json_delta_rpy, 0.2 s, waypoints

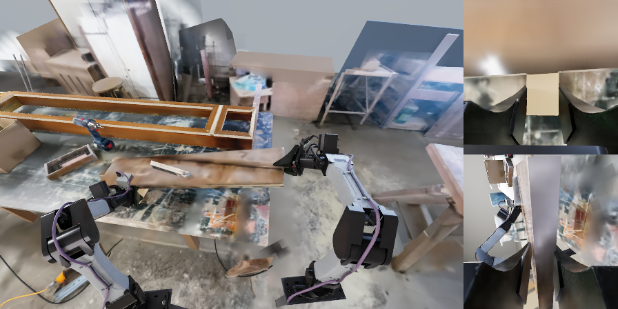R 389 -242 252, 54 72 -43, -13 -43 -89, 25. L 437 429 26, 76 -26 -60, -29 -96 5, 39. Camera -70 -33 852, 67 -3 -74, -8 -100 -3

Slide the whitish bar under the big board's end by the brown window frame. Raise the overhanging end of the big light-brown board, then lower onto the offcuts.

{"right": {"position": {"x": 0.0, "y": 0.0, "z": 0.1}, "grip": 0.00}, "left": {"position": {"x": 5.1, "y": 9.5, "z": -4.6}, "rotation": {"roll": 2.0, "pitch": -0.4, "yaw": 2.0}, "grip": 0.72}}
